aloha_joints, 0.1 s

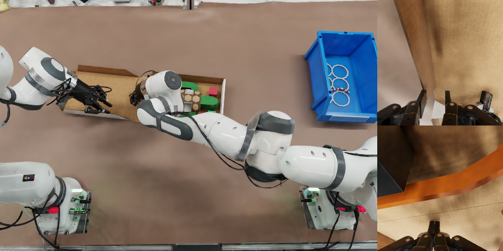R joints -100 -83 139 -47 76 154 139, 442 284 19, 24 59 -77, -92 38 0, 1. L joints 2 6 -9 -150 -49 133 -49, 356 368 68, -19 -60 -78, 98 -12 -14, 28. Camera -96 21 1036, 36 0 -93, -1 -100 0
[0.044, 0.101, -0.164, -2.611, -0.863, 2.330, -0.852, 0.33, -1.741, -1.452, 2.433, -0.824, 1.318, 2.686, 2.421, 0.01]

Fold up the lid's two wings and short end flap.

[0.117, 0.293, -0.118, -2.484, -0.853, 2.199, -0.809, 0.25, -1.736, -1.461, 2.424, -0.829, 1.299, 2.660, 2.435, 0.00]
